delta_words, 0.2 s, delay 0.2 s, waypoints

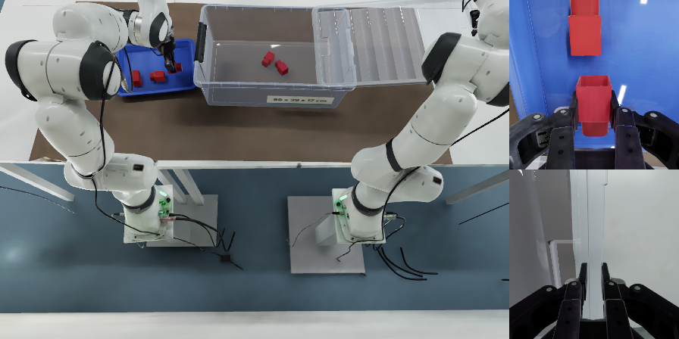R 805 831 847, 9 100 -1, 100 -9 -1, 18. L -322 1010 830, -2 100 0, -11 0 99, 32. Camera 1070, 1 93 36, 100 -1 0

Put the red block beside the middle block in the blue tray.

R right 0 tipaway 0 close 18 L down 30 near 3 ccw 1 tipright 1 open 28
